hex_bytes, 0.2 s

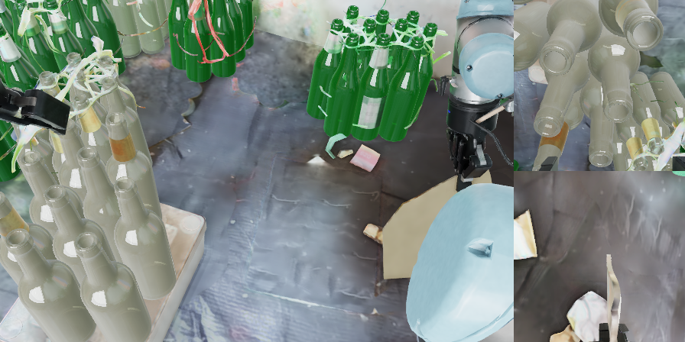R 376 655 523, 13 94 -30, 2 -31 -95, 7. L -277 424 427, 9 87 49, -99 2 14, 87. Camera 850, 1 77 64, 100 -2 0

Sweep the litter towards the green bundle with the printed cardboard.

7EC77F7C88338107C0FFF800800800800800800019
